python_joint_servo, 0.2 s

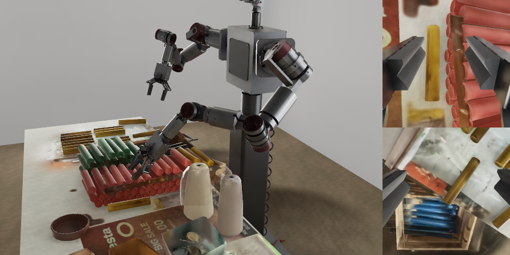R joints 113 -38 -70 -125 67 129 -4, 310 -473 256, 31 2 -95, 63 -76 19, 82. L joints 43 64 -36 -79 -31 55 -69, 603 259 176, 57 -30 -77, 1 -93 37, 42. Camera 894 1739 911, -32 -88 -34, -94 34 0
right.servo_j([1.969, -0.662, -1.213, -2.174, 1.162, 2.252, -0.070])
right.gripper.move(0.082)
left.servo_j([0.759, 1.115, -0.630, -1.381, -0.546, 0.968, -1.212])
left.gripper.move(0.042)

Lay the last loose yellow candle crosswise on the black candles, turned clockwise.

left.servo_j([0.779, 1.194, -0.605, -1.182, -0.541, 0.816, -1.166])
left.gripper.move(0.041)
